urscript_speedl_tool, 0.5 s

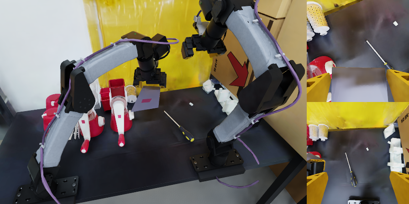R 176 318 673, -13 84 53, 98 2 21, 93. L -7 458 670, 11 92 38, 99 -7 -12, 78. Camera 665, 0 63 77, 100 -1 0

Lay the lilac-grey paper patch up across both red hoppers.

speedl(in_tool([0.000, 0.000, 0.000, 0.00, 0.00, 0.00]), a=5) # right
rq_move(0) # right
speedl(in_tool([-0.033, -0.142, -0.064, -0.32, -0.24, 1.03]), a=5) # left
rq_move(46) # left
